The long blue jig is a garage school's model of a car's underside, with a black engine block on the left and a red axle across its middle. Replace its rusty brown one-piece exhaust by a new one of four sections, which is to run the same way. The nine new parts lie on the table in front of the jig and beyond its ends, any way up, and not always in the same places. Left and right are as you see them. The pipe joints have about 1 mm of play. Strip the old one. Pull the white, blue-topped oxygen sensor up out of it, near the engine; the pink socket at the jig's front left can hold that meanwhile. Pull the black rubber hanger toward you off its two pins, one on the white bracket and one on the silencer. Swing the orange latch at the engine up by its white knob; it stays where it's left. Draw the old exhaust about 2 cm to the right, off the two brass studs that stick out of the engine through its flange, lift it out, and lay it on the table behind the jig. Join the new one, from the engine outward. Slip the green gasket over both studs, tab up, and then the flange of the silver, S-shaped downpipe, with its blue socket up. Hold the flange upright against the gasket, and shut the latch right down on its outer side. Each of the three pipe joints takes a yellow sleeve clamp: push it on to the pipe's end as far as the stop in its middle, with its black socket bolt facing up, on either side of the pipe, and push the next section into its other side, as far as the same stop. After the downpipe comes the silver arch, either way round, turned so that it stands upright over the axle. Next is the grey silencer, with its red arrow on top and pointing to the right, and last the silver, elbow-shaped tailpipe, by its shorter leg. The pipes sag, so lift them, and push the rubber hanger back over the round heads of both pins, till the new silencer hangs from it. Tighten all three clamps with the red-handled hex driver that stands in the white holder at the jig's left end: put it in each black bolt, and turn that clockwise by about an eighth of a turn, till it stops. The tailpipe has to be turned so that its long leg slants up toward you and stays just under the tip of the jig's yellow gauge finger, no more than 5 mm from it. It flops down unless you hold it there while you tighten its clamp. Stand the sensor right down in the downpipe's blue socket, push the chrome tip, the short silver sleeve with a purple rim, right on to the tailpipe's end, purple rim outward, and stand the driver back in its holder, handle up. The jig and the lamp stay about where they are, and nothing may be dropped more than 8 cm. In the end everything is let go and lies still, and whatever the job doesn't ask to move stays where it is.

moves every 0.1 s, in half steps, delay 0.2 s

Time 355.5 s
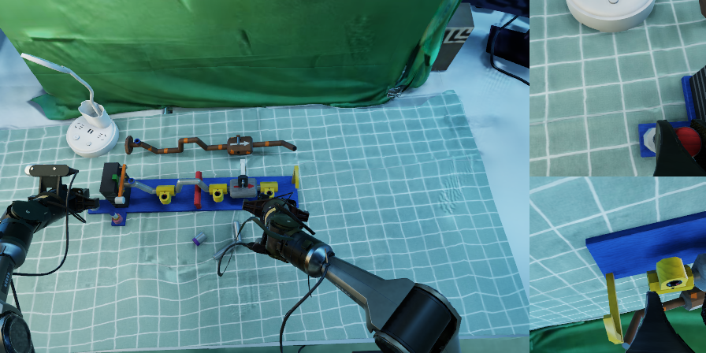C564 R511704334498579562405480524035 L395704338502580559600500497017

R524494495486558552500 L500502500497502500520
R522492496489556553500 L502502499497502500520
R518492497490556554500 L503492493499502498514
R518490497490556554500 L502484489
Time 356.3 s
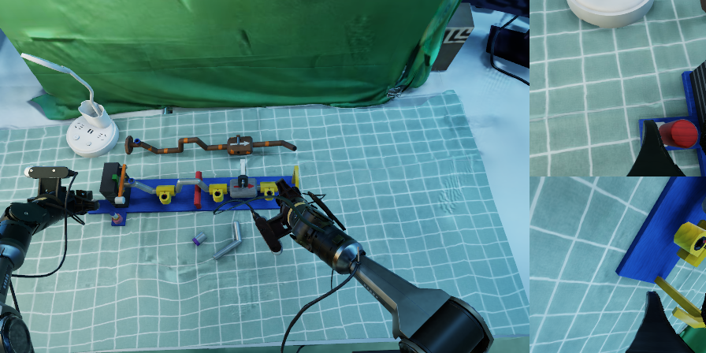C564 R520702331492585553459449576035 L395701336502581559600501495035

R517488500490558554500 L561472451495544528500
R518486502491556556500 L579482456495556533500
R518486502491558556500 L587488460494562539500
R518484502492558555500 L587490460493564542500
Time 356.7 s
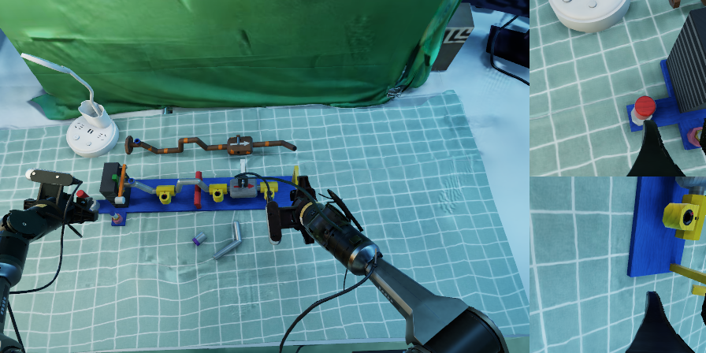C564 R524701330486585551500449586035 L402695329503582558596513476035

R518484504491558553500 L584492462494564543500
R519484506491558553500 L582496463495564545500
R521484505491558553500 L582498466494564543500
R521484505492558555500 L582500466494564543500
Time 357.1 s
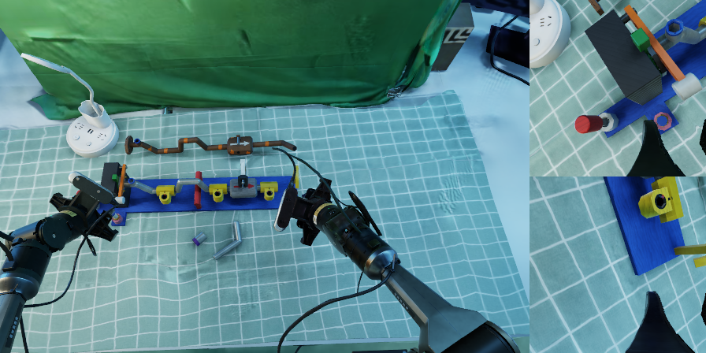C564 R527699328480584550540460583035 L417694325504584554576533444035

R521482505494558553500 L578502468496562542500
R522482506493560552500 L578504471496560542500
R520482508495556548500 L577508474496560542500
R520482508494550543500 L576510475496560542500
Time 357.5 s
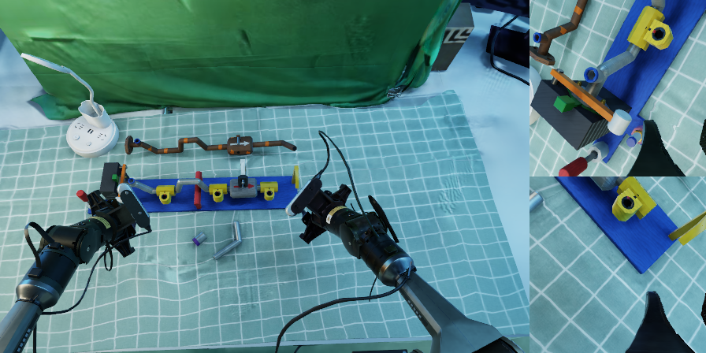C564 R531698327474581552572481566035 L432695320504586551540545420035

R514486509497538534500 L575512481497560544500
R513488511500526524500 L576514485497560544500
R507490513502516513500 L573516489497560544500
R507490513505510506500 L575518491497560544500
